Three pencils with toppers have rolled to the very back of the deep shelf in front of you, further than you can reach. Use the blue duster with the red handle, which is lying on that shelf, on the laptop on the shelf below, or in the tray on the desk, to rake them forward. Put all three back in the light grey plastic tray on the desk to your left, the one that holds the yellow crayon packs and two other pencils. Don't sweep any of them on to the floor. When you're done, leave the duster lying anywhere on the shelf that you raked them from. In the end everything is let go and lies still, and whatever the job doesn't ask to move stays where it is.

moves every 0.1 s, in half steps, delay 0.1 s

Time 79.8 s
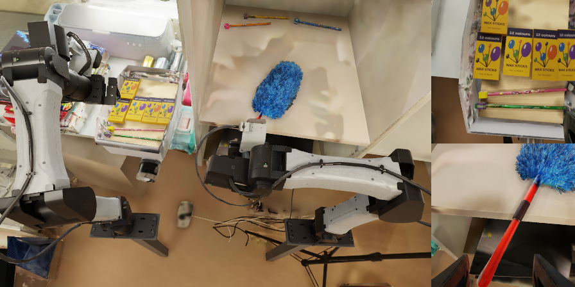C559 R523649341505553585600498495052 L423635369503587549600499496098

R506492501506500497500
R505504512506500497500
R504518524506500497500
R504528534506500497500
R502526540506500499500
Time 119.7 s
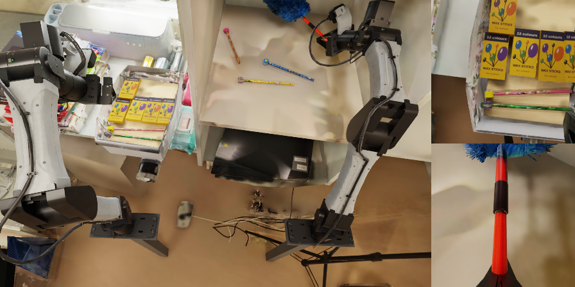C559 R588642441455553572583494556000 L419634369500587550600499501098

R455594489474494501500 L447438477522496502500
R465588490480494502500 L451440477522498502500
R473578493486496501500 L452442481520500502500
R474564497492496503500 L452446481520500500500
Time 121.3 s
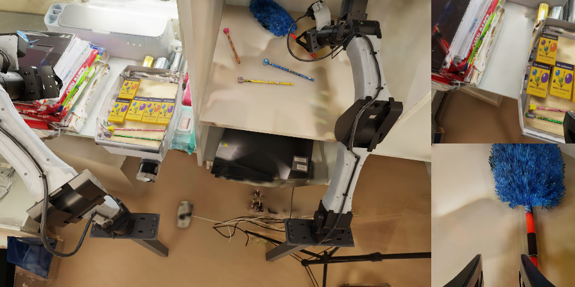C559 R572642440458560568583495555031 L395616361490573568599501514098

R420502468486522501500 L506496503
R424496468490524501500 L506496503
R424500468492524501500 L506496503
R422504468492524501500 L506496503
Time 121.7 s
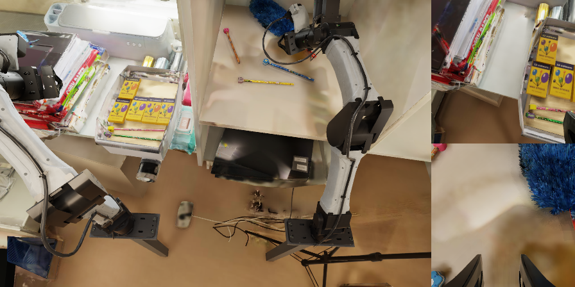C559 R557643438464563569587497548031 L395616361490573568599501514098

R422510468494524503500 L506496503
R424510468494526503500 L504496504
R428510465496526502500 L502496502
R430506465498526504500
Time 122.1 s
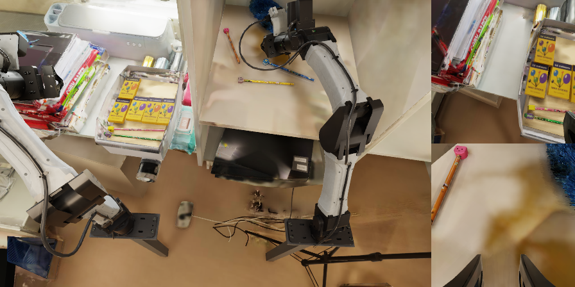C559 R542644435470563572591497541031 L396615361491572568599501513098

R438508464498524504500
R448506467500524504500
R467502471500520502500
R477502472498518502500
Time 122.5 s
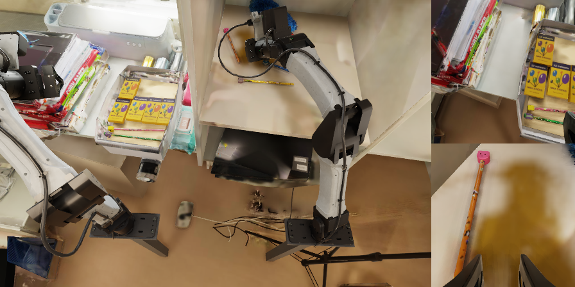C559 R531645432475561575594497533031 L396615362491572569599500512098

R481500474498516502500
R483502474498512502500
R483506472498510500500
R485508471496508500500
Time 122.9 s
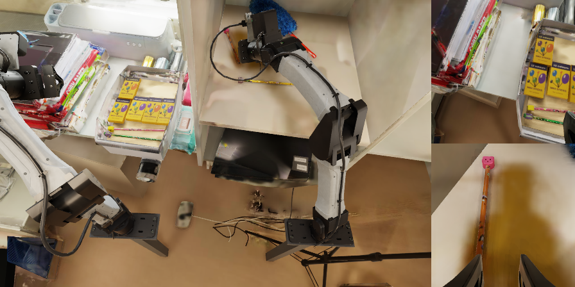C559 R526645431480559578596498526031 L396615362492572568599500512098

R487506473496506500500
R487504473496506500500
R489506473496506498500
R489508473496504498500
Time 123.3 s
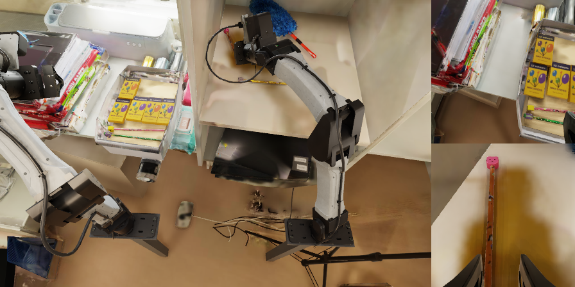C559 R524646430482558579597498523031 L396615362492572568599500512098

R489508473494504499500
R496510476494502499500
R498508478494502499500
R500508478494502499500
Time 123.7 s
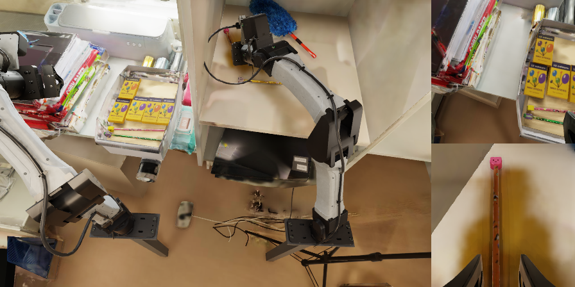C559 R522646430483557580598499522031 L396615362492572568599500512098

R500508478494502497500
R500508478494500497500
R500510476494500497500
R498510476494500497500
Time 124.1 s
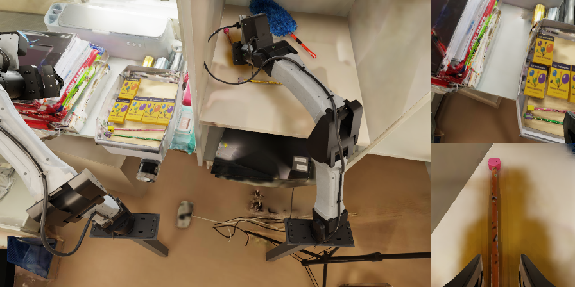C559 R522645430483557580598499521031 L396615362492572568599500512098

R498510476494500497500
R498508476494500497500
R500508476492500497500
R500508476492498497500
R500508476492498497500
R500508476492498497500
R491522489492498497500
R484536500492496497500
R479548508494494499500
R474562517494494499500
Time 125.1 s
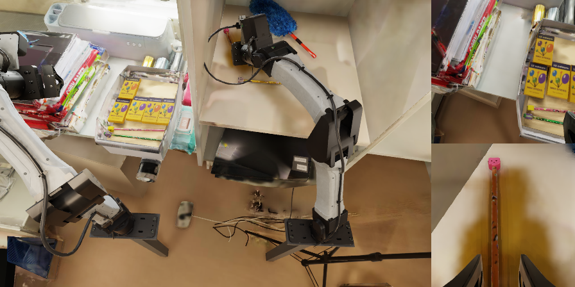C559 R522646430484557580598498521031 L396615362492572568599500512098

R476574517492494497500
R479586510489494495500
R484588502489494495500
R488584497489494495500
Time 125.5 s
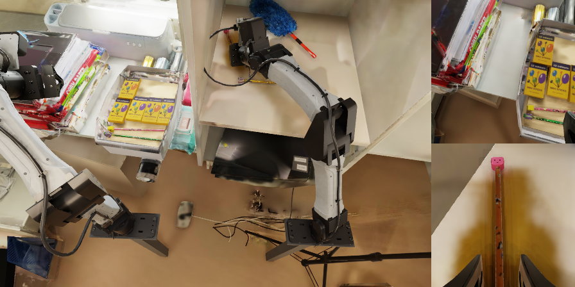C559 R521650433483556581598499522031 L396615362492572568599500512098

R488568497492496497500
R490548497494496497500
R489540495494496497469
R491540493491496495469
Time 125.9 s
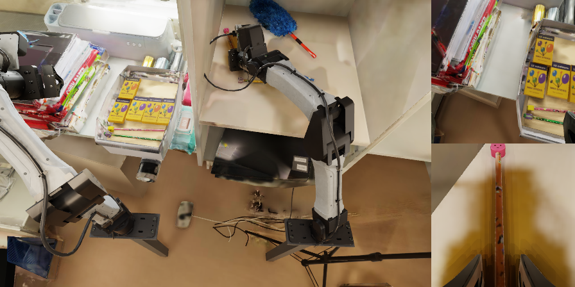C559 R520654433482556581598499522022 L396615362492572568599500512098

R491542493489496495487
R493544491489496493495
R493544491489496495495
R493544491489496495495
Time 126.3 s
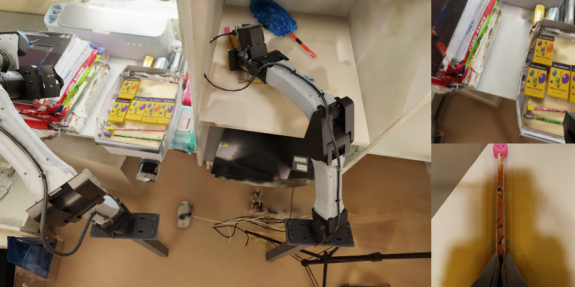C559 R520654433482555581598500522005 L396615362492572568599500512098

R493544491489496493495
R493544491489496493495
R493524493489496495495
R494504497489496495495
R494486499489496495495
R494478503489496495495
R496494498485496493495
R500512496483496490495
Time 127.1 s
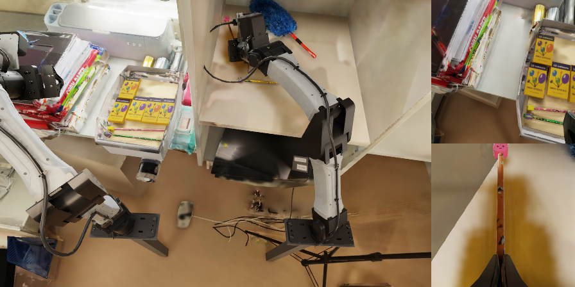C559 R519644435481552583598501522005 L396615362492572568599500512098

R501532494479496488495
R501540494479496488496
R501544494481496490495
R499548494483496490495
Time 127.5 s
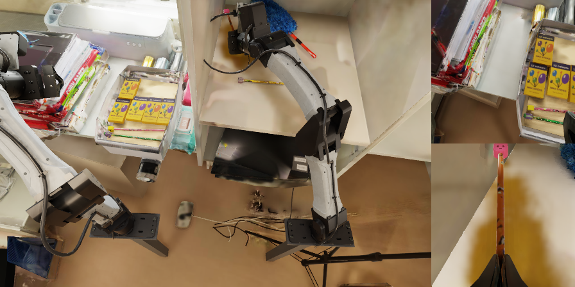C559 R519638435481553583598501522005 L396615362492572568599500512098

R499548494483496490496
R498546496485496491496
R498546496487496493496
R498546496487496493496
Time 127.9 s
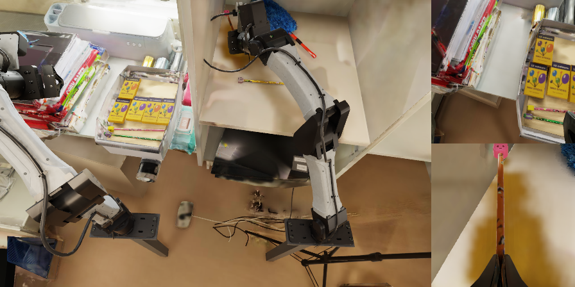C559 R519639435481555582597500522005 L396615362492572568599500512098

R498546496487496493495
R498544496487496493495
R498544496487496493496
R498544496487496493496
R498544496487496493496
R498544496487496493496
R498540498489498493496
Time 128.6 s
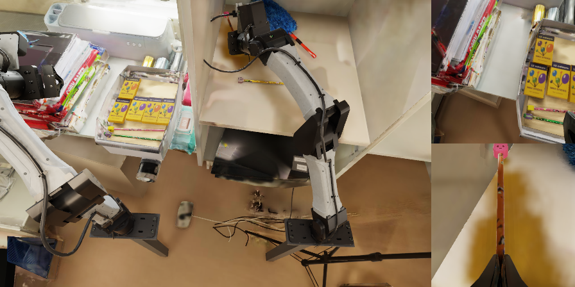C559 R519640435481556581597500523005 L396615362492572568599500512098

R498534498491498495496
R498532500491498495496
R498528500493498495496
R498528498493498495496
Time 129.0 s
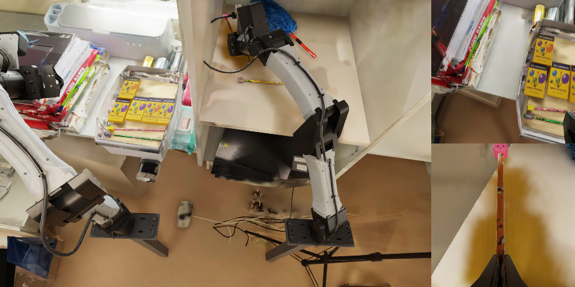C559 R519641435481557580597499523005 L396615362492572568599500512098

R498528500494498497496
R500528500494498497496
R500528500494498497496
R498528498494498497496
R498528498494498497496
R498526498494498497496
R498524500494498497496
R498524500494498497496
R498524500494498497496
R498524500494498497496
R498524500494498497496
R498522500496498496496
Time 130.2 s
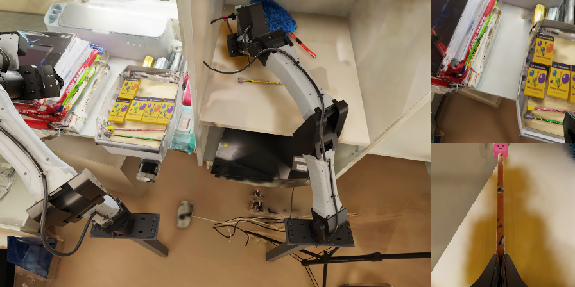C559 R519642435481558580597499523005 L396615362492572568599500512098

R500516498
R502508498
R502506498
R502506498
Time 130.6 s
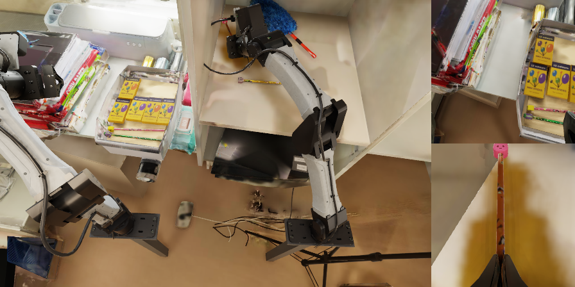C559 R518644435481559579597498524005 L396615362492572568599500512098

R502504498
R500506498
R502504498
R502504498
R502504498
R502506498
R500504498
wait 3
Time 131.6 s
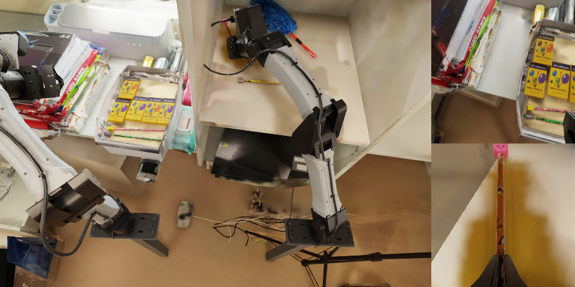C559 R518644435481560578597498524005 L396615362492572568599500512098

R505494469496500496496
R510488441493498495496
R515480428493498493496
R515450412497498494496
R512432404502496496496
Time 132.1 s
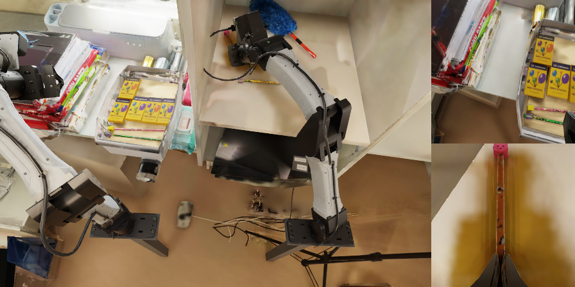C559 R520649429484566574597496525005 L396615362492572568599500512098

R513444410500498496496
R517456410497498494496
R519468410497498492496
R519478414495498490496
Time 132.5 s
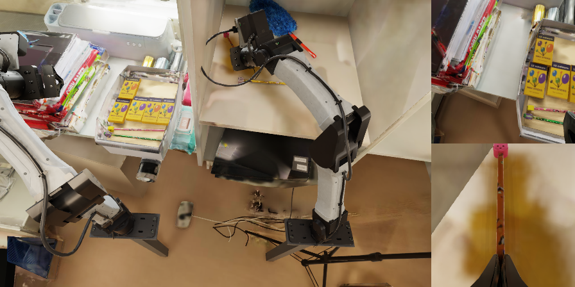C559 R521642416482567572596495529005 L396615362492572568599500512098

R519474408497496492496
R519470408499494494496
R519474412499494494496
R517470412501494494496
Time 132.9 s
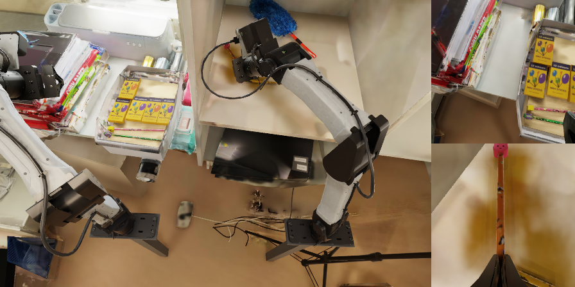C559 R522641403482570569594492533005 L396615362492572568599500512098

R517474408501492494496
R517482414499492492496
R519482412499492494496
R519482410501490494496
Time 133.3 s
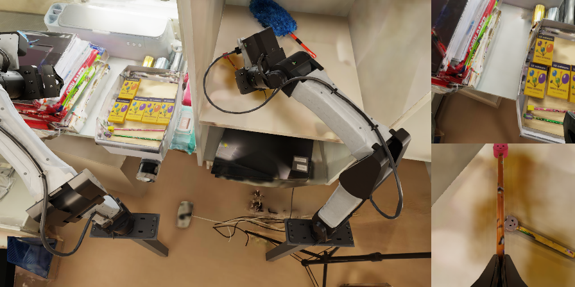C559 R523639390479571567592491538005 L396615362492572568599500512098

R519488414499490492496
R519488412501488494496
R519488412501488494496
R519496416501490492496
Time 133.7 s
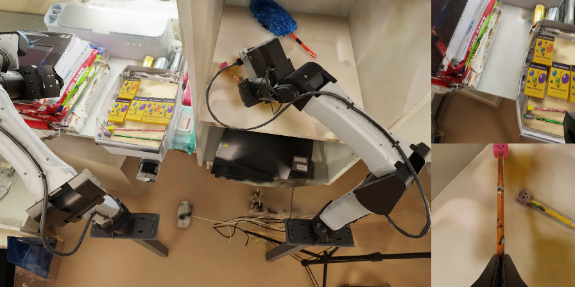C559 R524637377475572565589490545005 L396615362492572568599500512098

R517494414501488494496
R519496412501486494496
R522500419499488494496
R520500418501486494496
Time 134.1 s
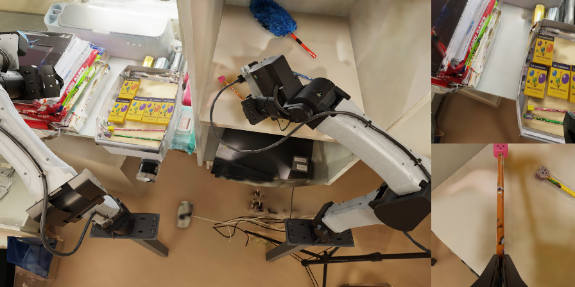C559 R524637364471573562584489553005 L396615362492572568599500512098

R517504414501484494496
R516508420501486494496
R512508418501484494496
R508510419501482494496
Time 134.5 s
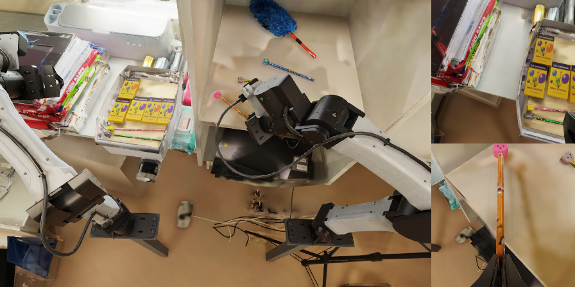C559 R524637351465573558577487562005 L396615362492572568599500512098

R506514425499484494496
R495518430499484494496
R483522433502484496496
R480522444502486496496
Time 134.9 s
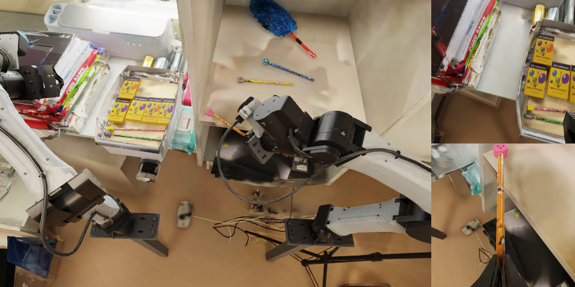C559 R522638340459574554569486571005 L396615362492572568599500512098

R464522462504492498496
R448516481504496502496
R443518490504498502496
R432518503504502504496
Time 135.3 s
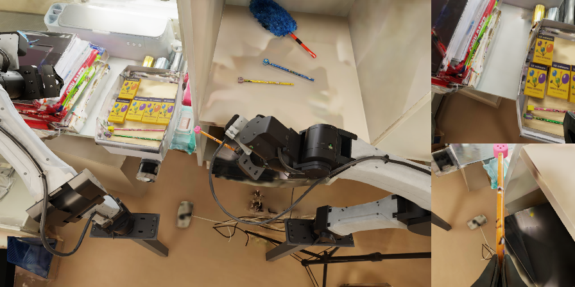C559 R515643331456576548559484579005 L396615362492572568599500512098

R427512512507504505496
R429504515507506507496
R424496520509506511496
R420488526509508513496
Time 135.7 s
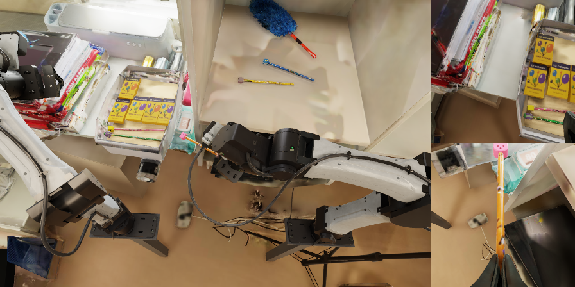C559 R505650331458577548558482580005 L396615362492572568599500512098

R426484526509510513496
R423488530507510513496
R423490534507512511496
R429488532507512511496
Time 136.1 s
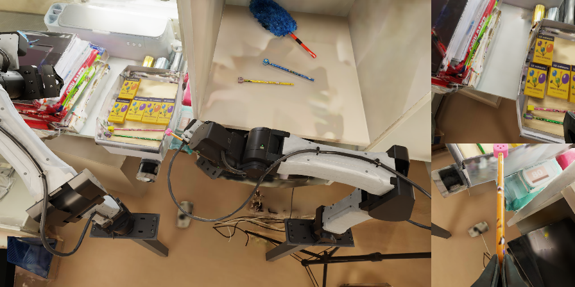C559 R493652335458576550559481578005 L396615362492572568599500512098

R428490540507512511496
R430492543505514512496
R436488543505514512496
R435490547505514512496
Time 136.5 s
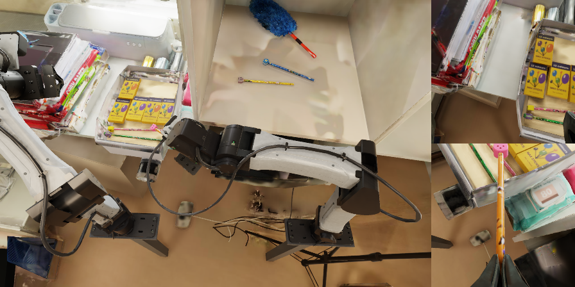C559 R479654339457574552561482577005 L396615362492572568599500512098

R437492553505514510496
R441490552505514510496
R441494554505514510496
R442496556503516512496
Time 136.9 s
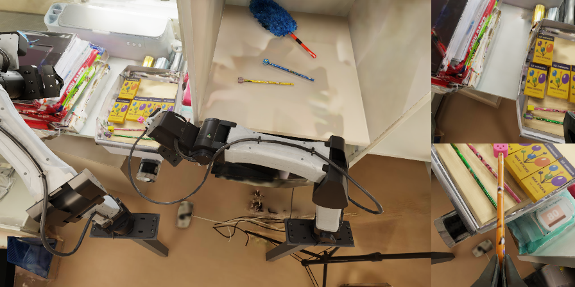C559 R468655346457573554564483575005 L396615362492572568599500512098

R447496554503514510496
R448500560503514512496
R448502562501514510496
R454502557501514510496
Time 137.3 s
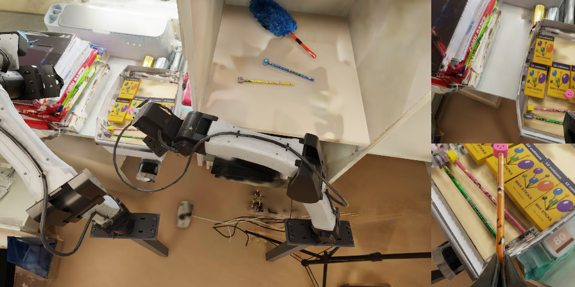C559 R458657354456570556568486572005 L396615362492572568599500512098

R454512557499512510496
R461522552499510508496
R463526548497508508496
R477520533497506506496
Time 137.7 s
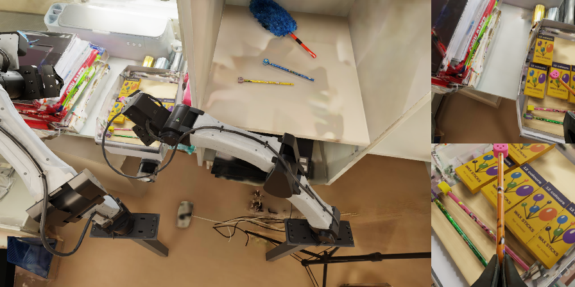C559 R449658363454567559572489568005 L396615362492572568599500512098

R484524520496504502496
R485520512
R483520510
R485526508
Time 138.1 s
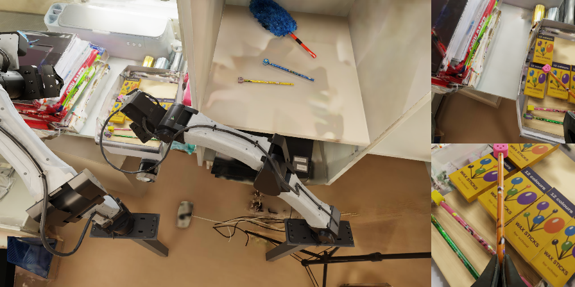C559 R446662367454566559573490568005 L396615362492572568599500512098

R489526507
R489520509
R489514509500504504496
R487510511501504506496
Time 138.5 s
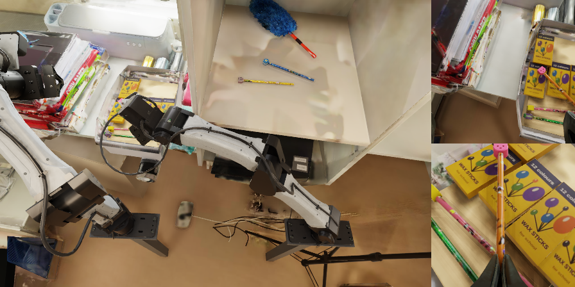C559 R445667367455568558573489568005 L396615362492572568599500512098

R485510512501504506496
R487508511501504506496
R491504511501504506496
R495498509501504506496
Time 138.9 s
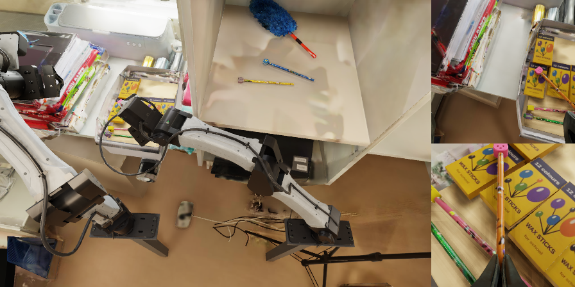C559 R443669368455568558573490568005 L396615362492572568599500512098

R497496508501504506496
R499498508
R499500506
R501500506
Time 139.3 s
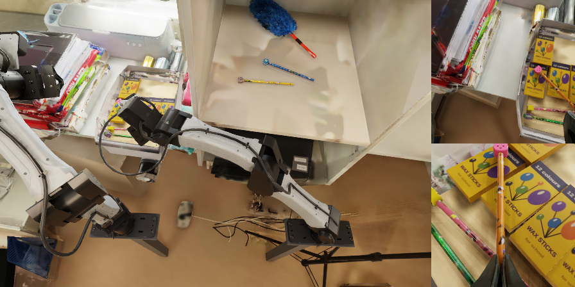C559 R443668368454567559573490568005 L396615362492572568599500512098

R501500506
R501500506
R501500506
R501502506
R501502506
R501500506
R501502506
R501510508
R501518512
R501518510498504502525
R503508510498504502525
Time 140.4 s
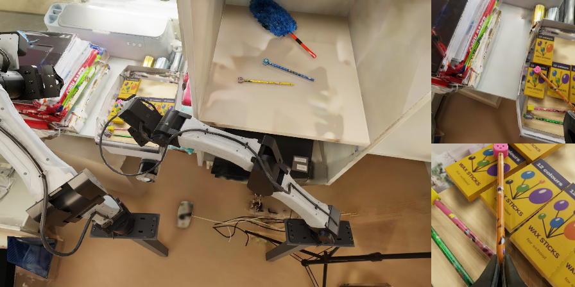C559 R442670368454567559573490568008 L396615362492572568599500512098

R505500508498504502518
R503500506
hold
hold
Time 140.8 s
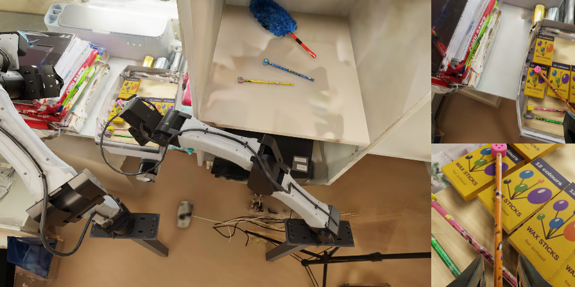C559 R443671369454567559573490567028 L396615362492572568599500512098

R516470494
R529440485
R547420467500500498500
R559396450504496496500
R570398438507490491500
R569414425509482487500
